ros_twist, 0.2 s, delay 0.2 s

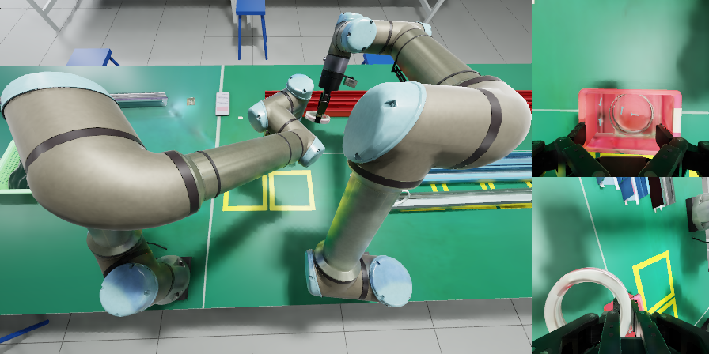R 566 -237 164, -52 17 -84, -80 25 55, 15. L 495 -87 82, 1 9 -100, -2 -100 -9, 87. Camera 73 -7 771, 38 -2 -93, -3 -100 1

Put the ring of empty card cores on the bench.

right_twist: {linear: {x: 0.000, y: 0.000, z: 0.000}, angular: {x: 0.00, y: 0.00, z: 0.00}}
right_gripper: {position: 0.000}
left_twist: {linear: {x: 0.001, y: 0.019, z: -0.055}, angular: {x: -0.01, y: 0.00, z: 0.30}}
left_gripper: {position: 0.047}
